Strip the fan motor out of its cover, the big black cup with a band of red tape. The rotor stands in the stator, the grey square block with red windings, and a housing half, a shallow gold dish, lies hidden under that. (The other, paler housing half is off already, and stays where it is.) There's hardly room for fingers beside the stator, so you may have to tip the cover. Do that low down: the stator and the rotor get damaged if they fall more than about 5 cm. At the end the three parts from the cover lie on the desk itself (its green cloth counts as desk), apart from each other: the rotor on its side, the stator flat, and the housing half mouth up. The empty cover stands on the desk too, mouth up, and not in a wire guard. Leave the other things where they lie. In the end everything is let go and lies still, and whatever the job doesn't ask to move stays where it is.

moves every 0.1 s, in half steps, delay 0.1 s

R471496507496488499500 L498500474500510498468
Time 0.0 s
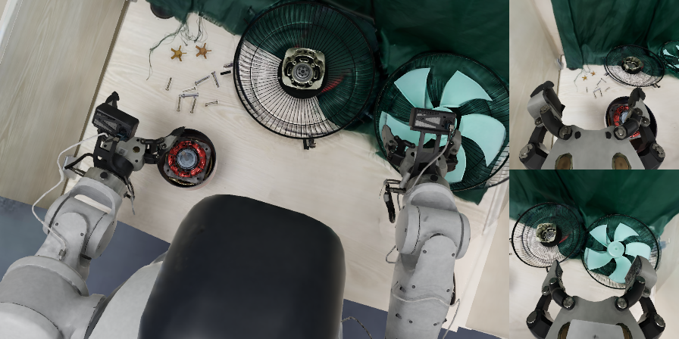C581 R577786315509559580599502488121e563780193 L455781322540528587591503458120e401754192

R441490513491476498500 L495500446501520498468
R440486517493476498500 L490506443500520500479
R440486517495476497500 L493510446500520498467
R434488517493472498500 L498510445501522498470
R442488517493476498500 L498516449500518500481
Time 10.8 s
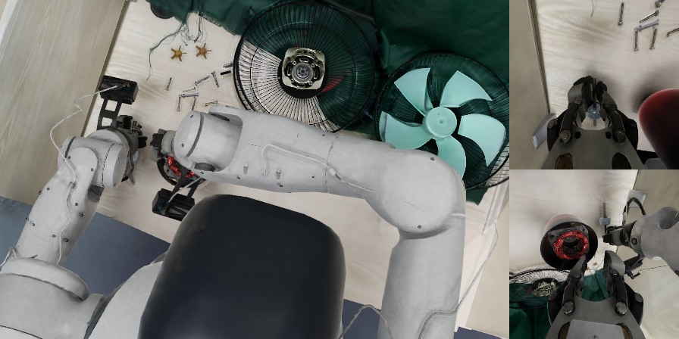C581 R461792302461592511412460524030e556704274 L438825321509590544598500480006e397767224

L500512492
L500510492
L500510492
L500510490
R502530500502500500494 L500506492496500501521
R504560499502500500494 L500502492496500501521
R507550494 L500502494498500500517
R503532495 L498472492
R496526501e486504501 L492444485
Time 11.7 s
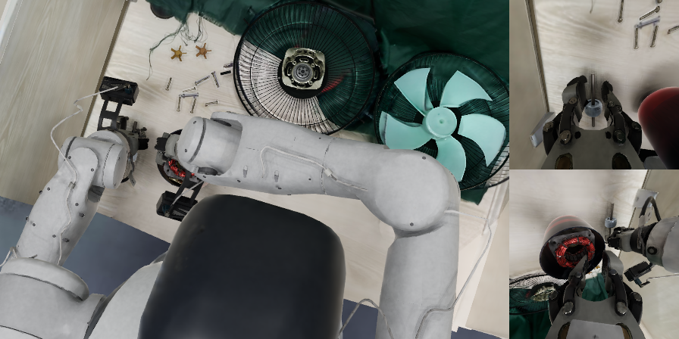C581 R461799303461591512412460523024e554708274 L438824319509590542598500480026e395766222

R498528499e484504502 L493440489
R500532498 L489450474510502498500e461468467
R498536500 L487454458519504495500e457450426
R499534496 L481468439528508495500
R499526496 L482476430531510492500
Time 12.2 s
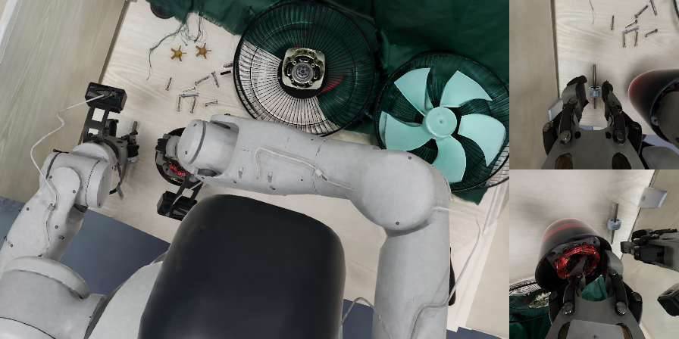C581 R461807303462592512411460523024e552710274 L436809314514582556597500476026e390756210

R499514496498500500476 L480486419529508491500
R503510497498500499476 L477486417529506491500
R507510496498500499479 L475488416529506493500
R507510496500500498479 L476490420527508493500
R505510495500500498479 L482504445512504497500
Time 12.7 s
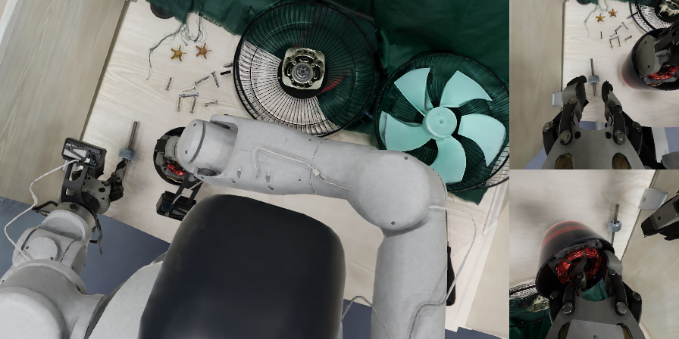C581 R460807303460591511412459523021e551711274 L432801297526558577595500468026e391734183

R505500495 L482506453510502498500
R507494496 L488492460519504495500
R505490497 L484502452514504497500
R501488498500502500481 L488504462508502498500
R498482499500502500481 L493506479e521490484
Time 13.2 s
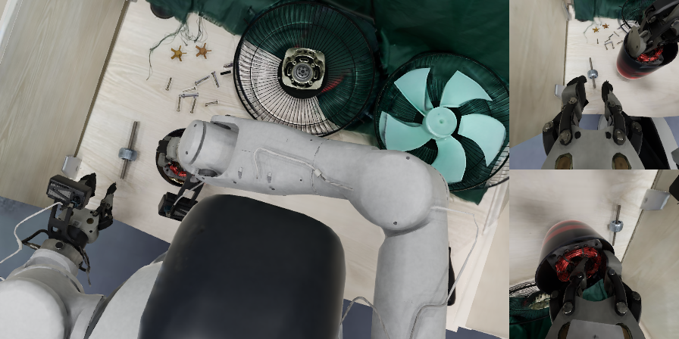C581 R461807302462592511411460524019e552710274 L429799288530546584594501465026e394722176

R496476501500500500482 L498508490e520502489
R497476503 L495506497
R496478501 L497506497
R496478501 L499506496
R497478503 L500504498
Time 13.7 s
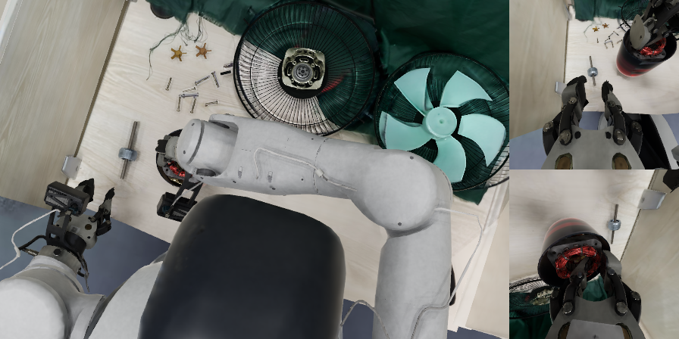C581 R461803302463592511411461524018e552708274 L429800287530546583594501466026e396721174

R497478503 L500504498e516506492
R498484500 L500504498e518508491
R496490501 L498504499
R496494501 L498504499
R497494503 L500504498
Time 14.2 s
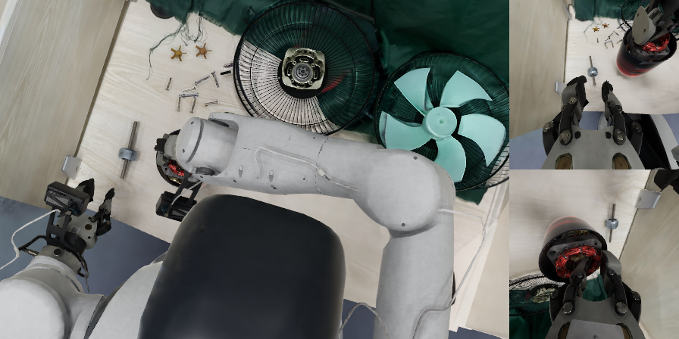C581 R461800302462592511411461524018e553705274 L429800287530547583594501466026e398722173

R497494503 L500504498
R497494503 L500504498
R496494501 L500504498
R496494501 L500504498
R498494500 L500504498
R499496502
R499496502
R499496502
R499452502
R499410502
R523418502500510502490
R553450499500518500490
R551480498498514499490e532458488
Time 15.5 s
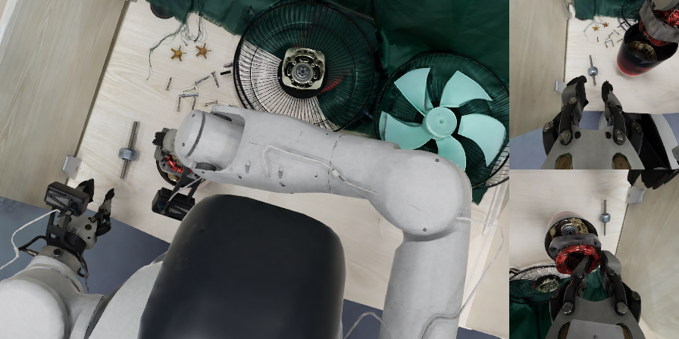C581 R466788302464592513413462530017e559699272 L429800287530547583594501466026e398722173

R547488497498514500490e528460487
R565498498499518496490
R580504497499522494490
R545500499500514498490
R545500497500514498490
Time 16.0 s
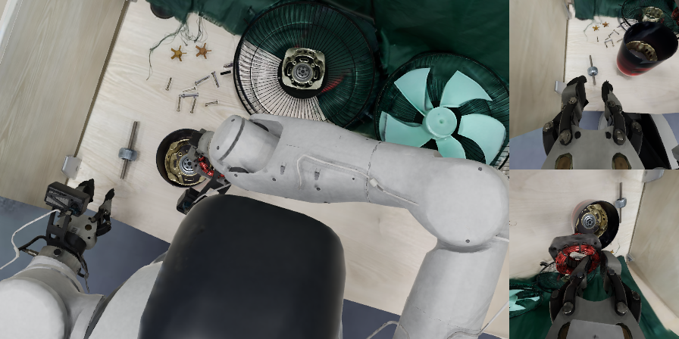C581 R480787301467593516417464543017e569692269 L429800287530547583594501466026e398722173

R559500498498520499490e537480483
R578502497497524497490e548480476
R548500500500514498490
R547502497500514498490
R561502495498520499490
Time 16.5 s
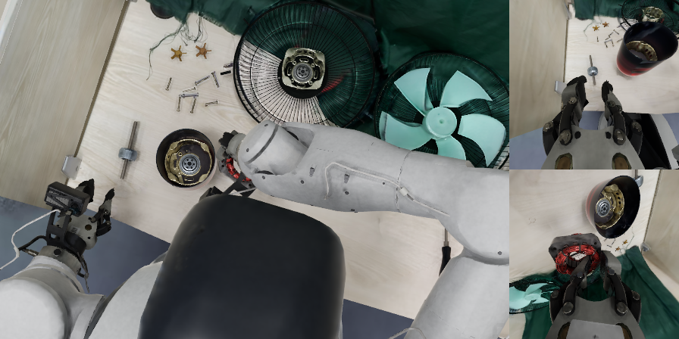C581 R492787300471594519425465556017e578690265 L429800287530547583594501466026e398722173

R577502495497524497490
R547500498500514498490
R547502497500514498490
R561504495498520499490
R575506496497524497490
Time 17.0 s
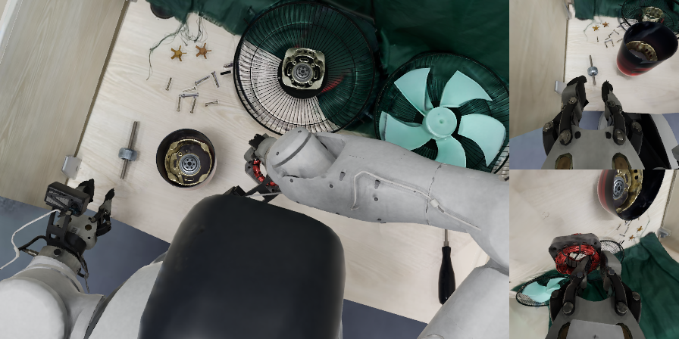C581 R508788300477595522435468569017e586689260 L429800287530547583594501466026e398722173

R569518497497526497490
R565532496497530497490
R544528495497522497490e524524490
R527544491495520497490e510538506
R515562492496524499490
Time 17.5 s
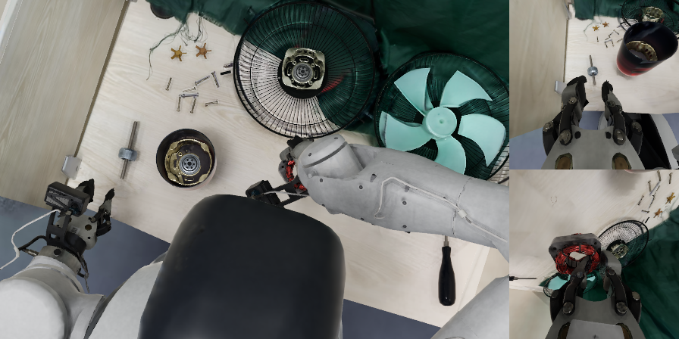C581 R521794300484596524450471582017e592692257 L429800287530547583594501466026e398722173

R515560492495522497490
R508564492495520495490
R501570498495522497490
R500574494495522497490
R500550492495514497490e492546510
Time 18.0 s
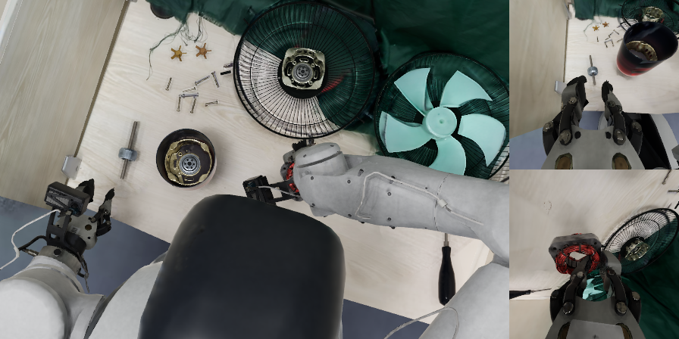C581 R523810300492597524468474591017e589702261 L429800287530547583594501466026e398722173

R500542492496510499490e496542507
R497540497498510500490
R500540498500508498490
R501534496500506498490
R501526496
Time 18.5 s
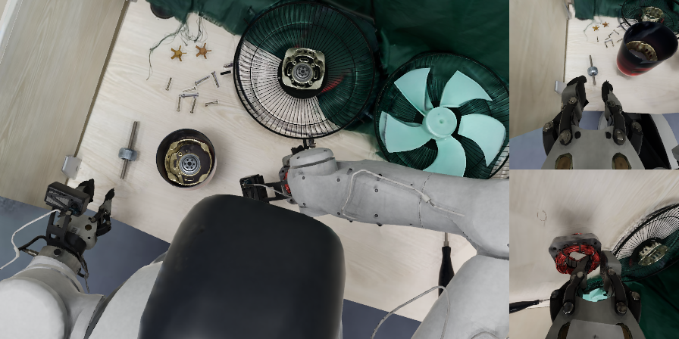C581 R523819299494597524475476594017e587710263 L429800287530547583594501466026e398722173

R501520496
R500518498
R500518498
R499518496
R499518496
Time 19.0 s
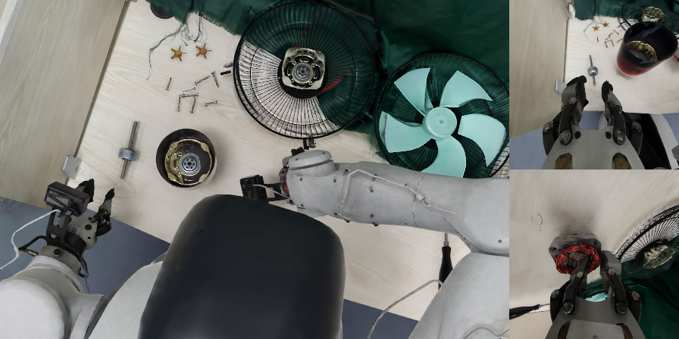C581 R523823299495597524476476594017e586713264 L429800287530547583594501466026e398722173

R499516496
R499510496
R499508496
R501506496
R500506494
R500506494
R500506494
R500506494
R500506494
R500506494498500499514
R500504494498500499510
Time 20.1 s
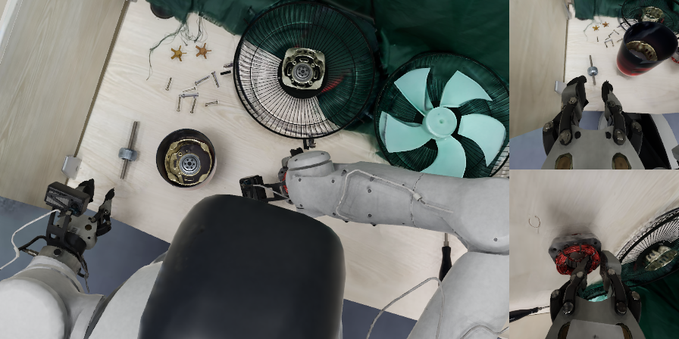C581 R523825300495597524476476594018e586713264 L429800287530547583594501466026e398722173

R500484494498500500507
R503462495
R502430500496516501500
R502410500494532500500
R497400505494536501500
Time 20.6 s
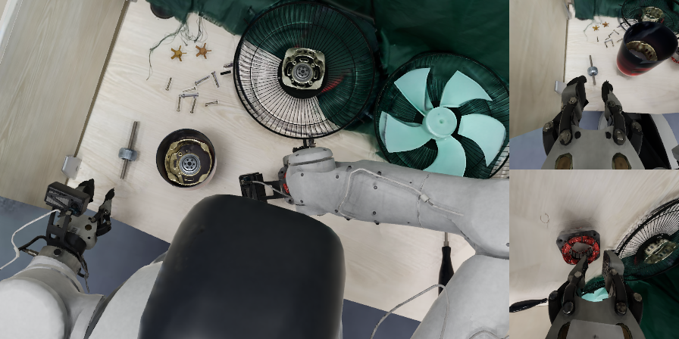C581 R523813299497598520487479597026e587709263 L429800287530547583594501466026e398722173

R497400503495536503500e519476485
R485414506495536503500e507486494
R472428503493536504500
R455448503494536501500
R444462506494536501500
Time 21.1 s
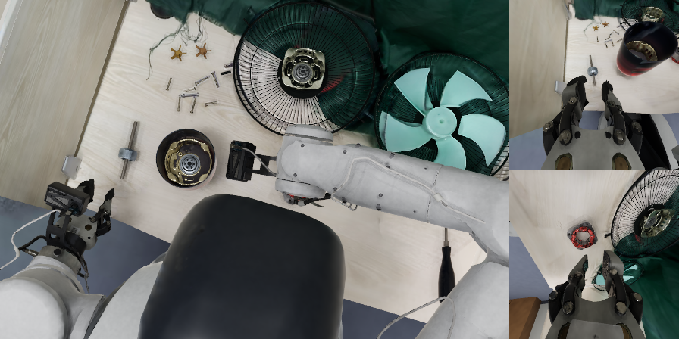C581 R518793300502599515522485596026e586704263 L429800287530547583594501466026e398722173

R433482502492532502500
R426496502492532502500
R444504498494522501500e442496525
R444504498494520501500e441492521
R439504503494528500500
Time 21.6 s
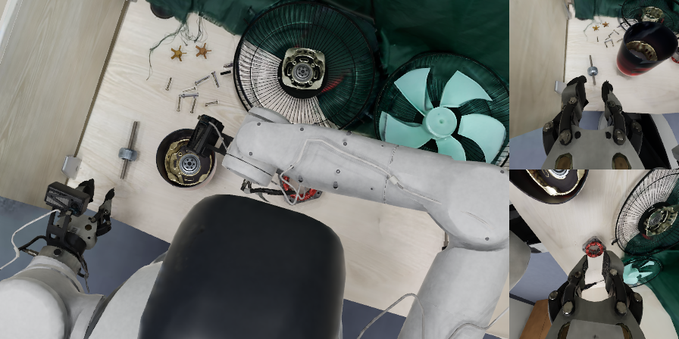C581 R503791300503600508547491588026e572704270 L429800287530547583594501466026e398722173

R445502502494522500500
R442504498494522501505
R434506500494528501505
R441504496494522501500e438498509
R442504498492522502500e437496505
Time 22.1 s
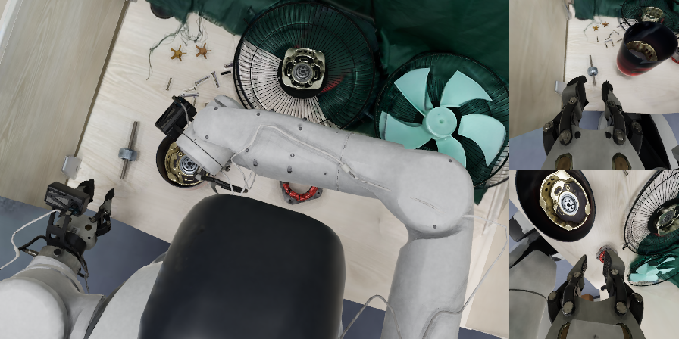C581 R487792300502600502566497575031e557707273 L429800287530547583594501466026e398722173

R446504505496524499500
R445504503496522499500
R466504496496512501500
R472502497496510501500
R472504497496512501500
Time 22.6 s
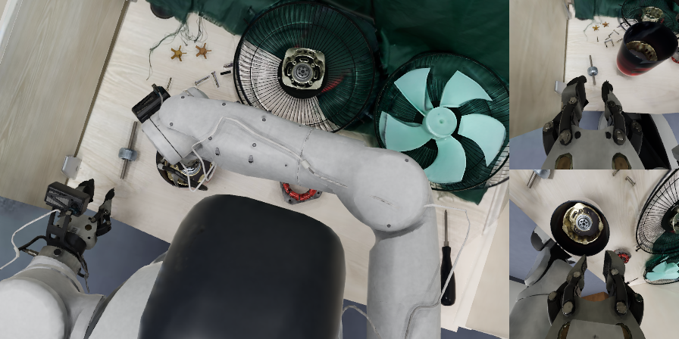C581 R477792302503600500577498563031e545707274 L429800287530547583594501466026e398722173

R470504495496512501500
R476502496496510501500e473496499
R481502497496506501500e477492498
R488502503500506498500
R488502501500506498500
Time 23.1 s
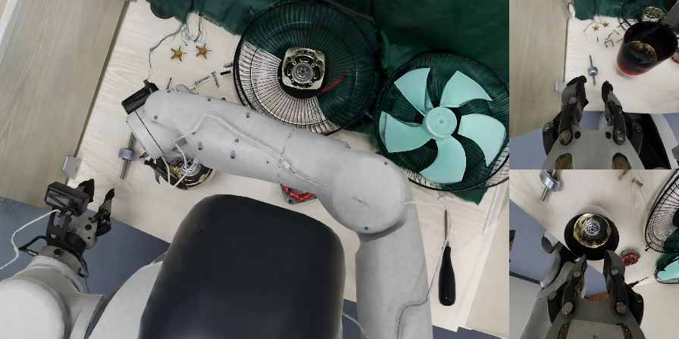C581 R471792302502600497582500557031e540708274 L429800287530547583594501466026e398722173

R487502497498506500500
R486504495496506501500
R491502496
R495502495
R499502496
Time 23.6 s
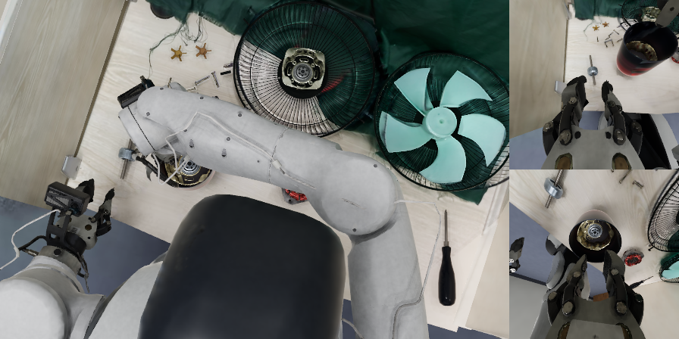C581 R469792302502600497585500553031e537709273 L429800287530547583594501466026e398722173

R499502494
R500502494
R500502494
R500502494
R501502496
R499502496
hold
hold
R501500496
R499500496
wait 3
R500530498
R500560500
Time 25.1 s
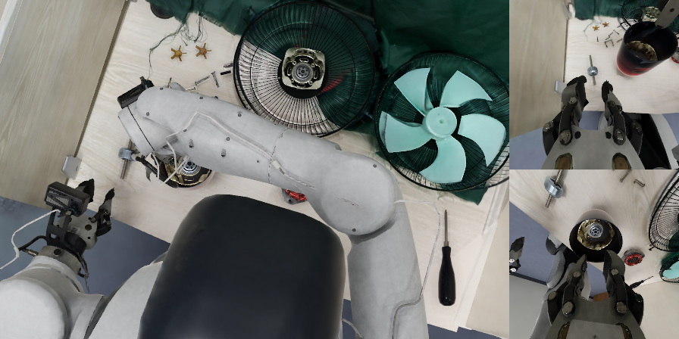C581 R468794302501600496585501553031e536710273 L429800287530547583594501466026e398722173

R504566499
R504566499
R502570501
R502556500
R502548500500500498509
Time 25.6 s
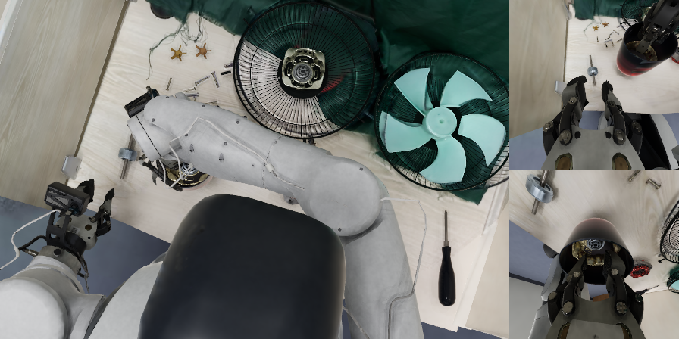C581 R469810302502600495585501553031e534719272 L429800287530547583594501466026e398722173

R500548502502500500509e494544491
R502532500502500500521e500536494
R500512494496502501516
R502500501498500500510
R503500503
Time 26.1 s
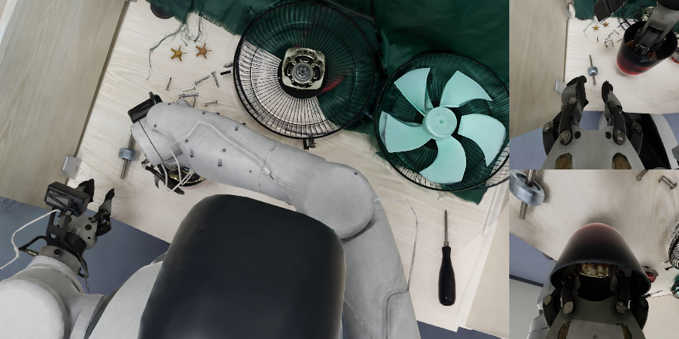C581 R469816302502600495584501554054e534725271 L429800287530547583594501466026e398722173

R496484499499500511471
R488470495495500520471
R486470495490502525472
R484480494488502528487
R485492491486502528494e542534496
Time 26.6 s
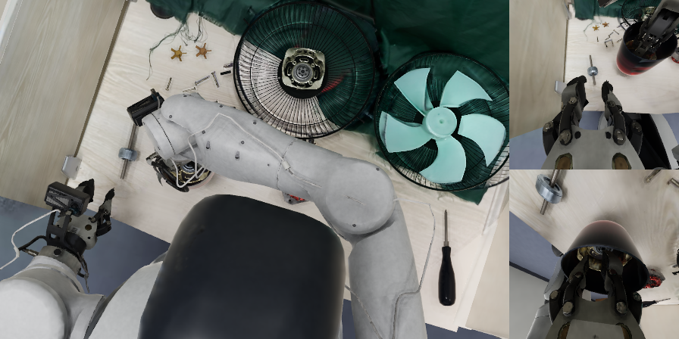C581 R466811300485598489583518553017e541726272 L429800287530547583594501466026e398722173

R484498487482500527500e533540492
R482502486480500528500
R483502490482502527500
R485502491482502527500
R485502491482502527500
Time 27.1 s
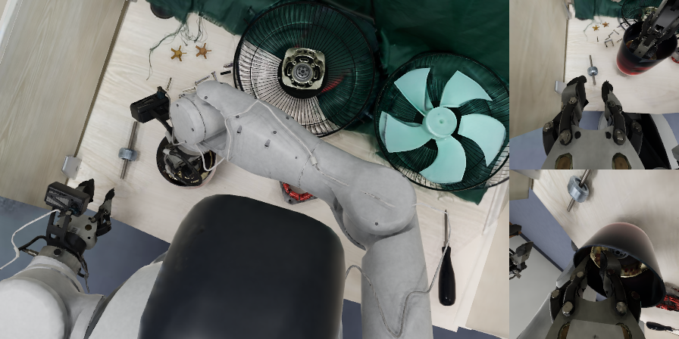C581 R461810297462589474574546548016e547734270 L429800287530547583594501466026e398722173

R495510495489502515500
R500516498497502505500
R500518500
R502520501
R502514501500500500484
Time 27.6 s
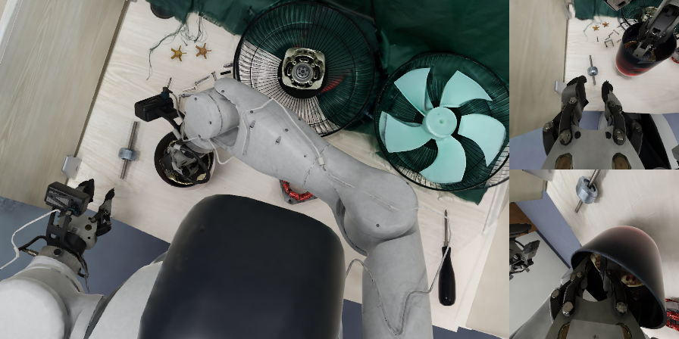C581 R460813296455584470571554545016e548738269 L429800287530547583594501466026e398722173

R502508500500500498484
R507510502500502498493
R507508502501502498494
R507508502501502498494
R509508502
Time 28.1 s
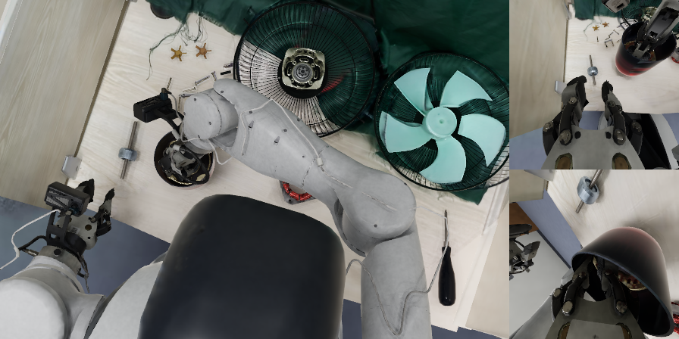C581 R459813296454584470571555545007e548738269 L429800287530547583594501466026e398722173

R509506504
R509502504
R507474504
R507444502
R501452504
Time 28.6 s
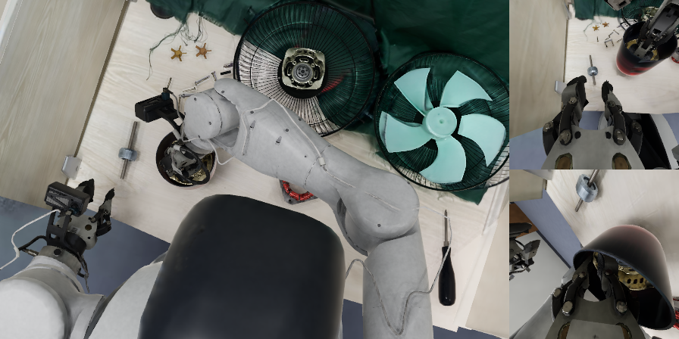C581 R460808296455584470572554544007e549737269 L429800287530547583594501466026e398722173

R501480504
R505498503
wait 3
R505456503
R507412504
R513404501502492501494
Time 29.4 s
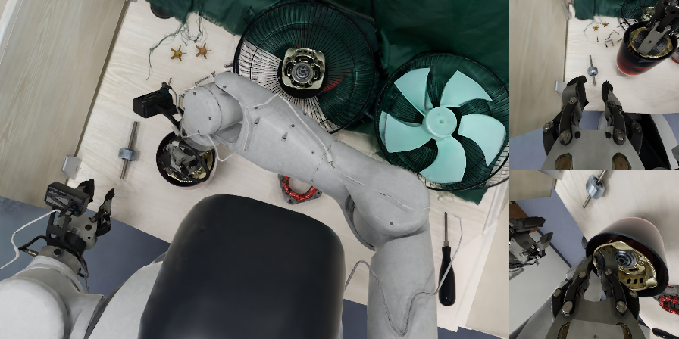C581 R461798296456584470572554544007e553732271 L429800287530547583594501466026e398722173

R522422490502486501494
R538460470500478500494
R549488457500470500494
R541502465502478500494
R541504465502478500494
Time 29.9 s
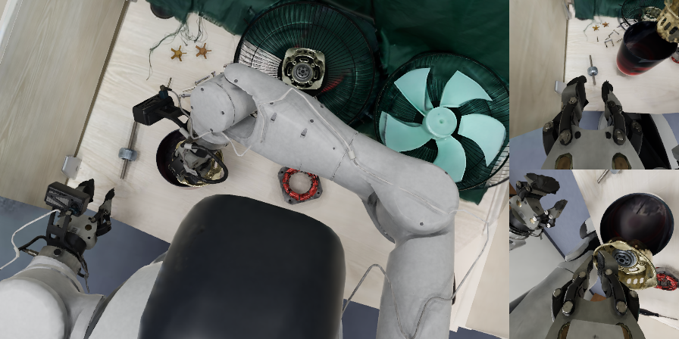C581 R469788289461584462562554557007e560725272 L429800287530547583594501466026e398722173

R548502455500470500494e529470501
R542504463500476498494e523464502
R545504466503476497494
R549504457502470500494
R540504463500476498494
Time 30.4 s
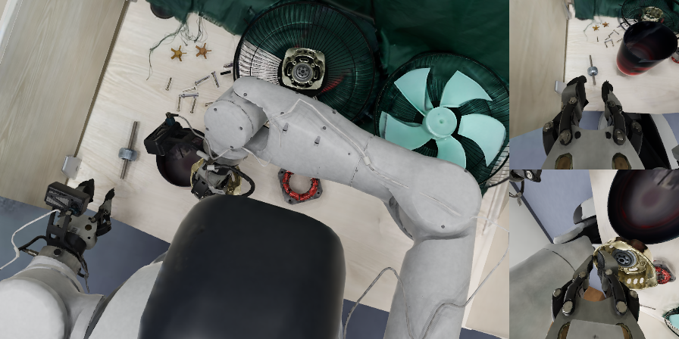C581 R480789278472584454545554571007e567720271 L429800287530547583594501466026e398722173

R541504465500478500494e518466499
R549502457502470500494e522458499
R545504466503476497494
R542504463501476498494
R550504454500470500494e517464496
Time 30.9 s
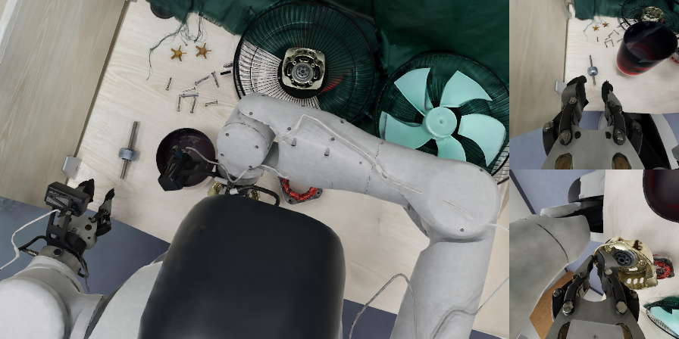C581 R490789268483584449529553579007e571714271 L429800287530547583594501466026e398722173

R542502463500476500494e510456498
R540514469501476498494
R543526465502466500494
R533548469500468498494
R520566481498476499494e468502510
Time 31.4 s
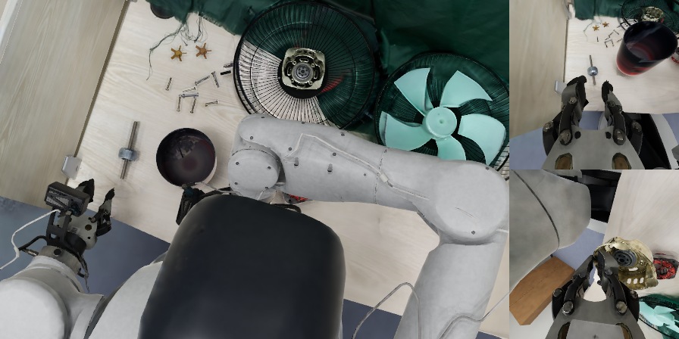C581 R500794259497585447507553585007e571711271 L429800287530547583594501466026e398722173

R511562485498482499494e462496512
R510562498501482498494
R502568501502482500494
R499572496498482500494
R499548494498488500494
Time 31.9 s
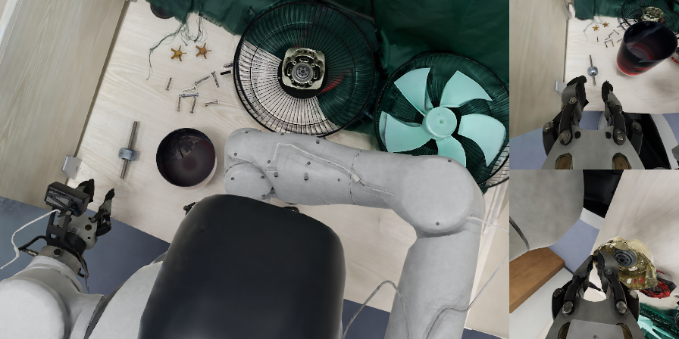C581 R502811258506585447492553584007e564715272 L429800287530547583594501466026e398722173

R499540496500494498494e470510505
R500542498500492500494e468508504
R502540501500492498494
R500534500500494500494
R500524498
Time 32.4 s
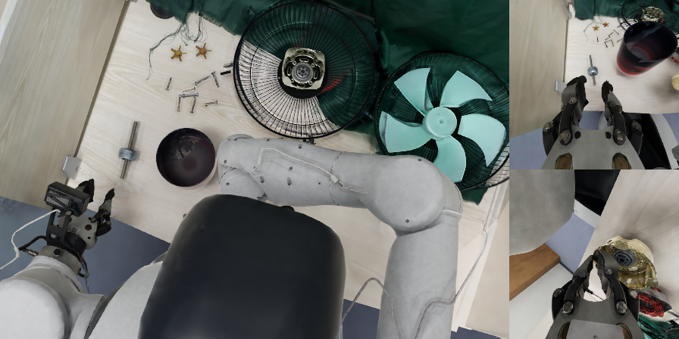C581 R502820258509585448487553584007e558719273 L429800287530547583594501466026e398722173

R499520496
R500518498
R499518496
R500518498
R497518497
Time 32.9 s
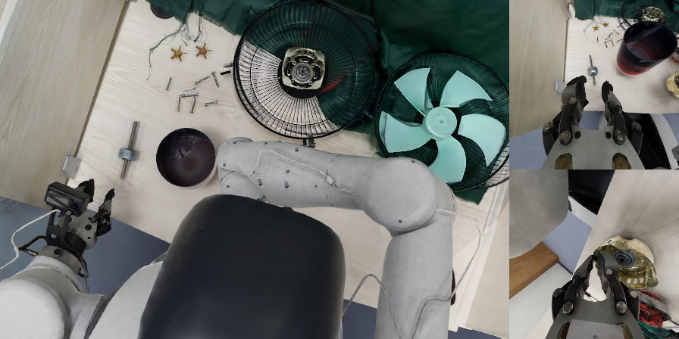C581 R502824258510585448487553584007e557722273 L429800287530547583594501466026e398722173

R498516499
R499510496
R500506498
R500506498
R500506498
R500506498
R500506498
R500506498
R500506498
R500504498500500500514
R500504498500500500512
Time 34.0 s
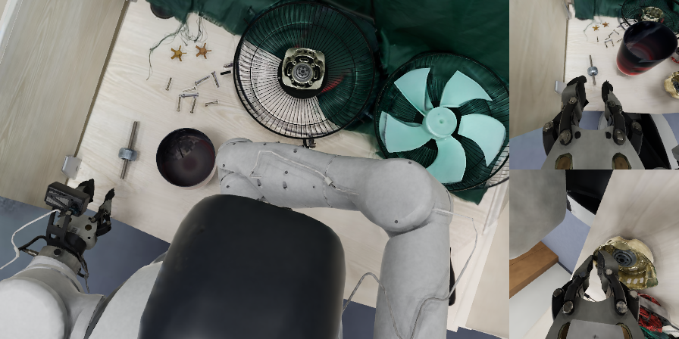C581 R501825258509585448486553583009e556723273 L429800287530547583594501466026e398722173

R500484498500500498509
R500464498
R498426500500498500511
R500400502500500502511
R500392506502500501518
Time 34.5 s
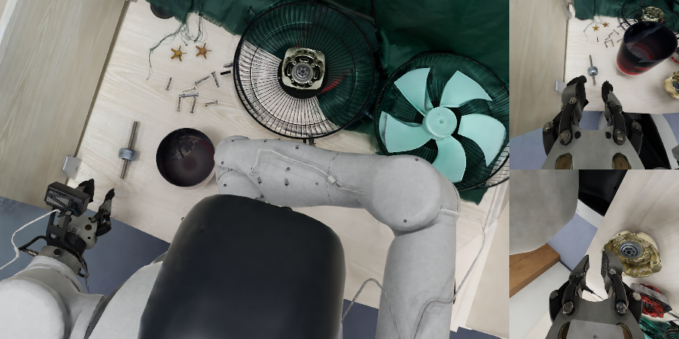C581 R501812256510584446487555583027e558716273 L429800287530547583594501466026e398722173

R501392506502500500513
R501434506502498500507
R501480506e498470499
Re496486499
hold
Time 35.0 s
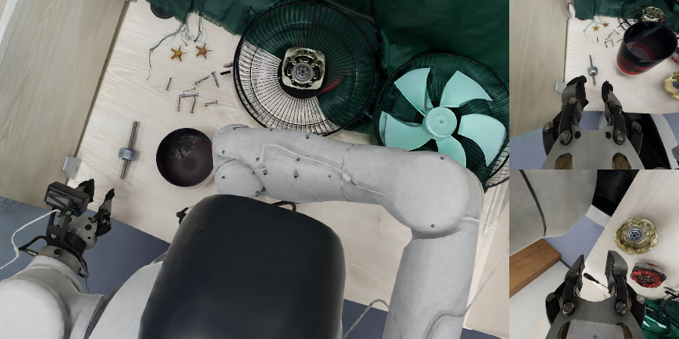C581 R501798257510584447486554583040e561705273 L429800287530547583594501466026e398722173

hold
hold
hold
hold
hold
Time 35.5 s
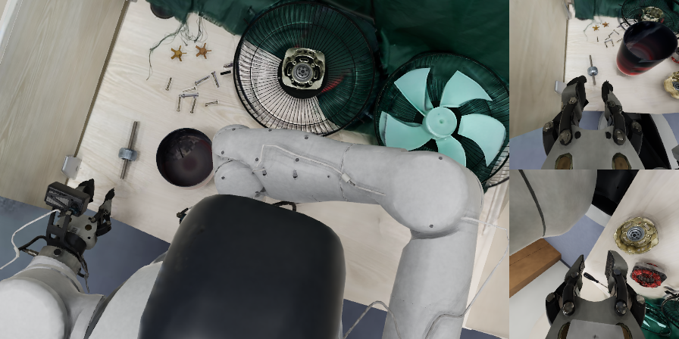C581 R501798257510584447486554583040e561704273 L429800287530547583594501466026e398722173

hold
hold
hold
hold
hold
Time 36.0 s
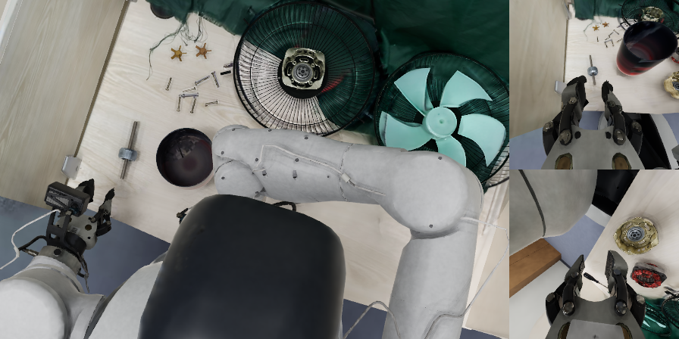C581 R501798257510584447486554583040e561704273 L429800287530547583594501466026e398722173

hold
hold
hold
hold
hold
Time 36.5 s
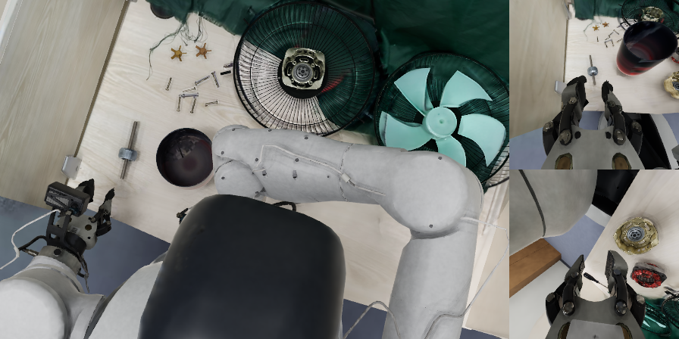C581 R501798257510584447486554583040e561704273 L429800287530547583594501466026e398722173

done
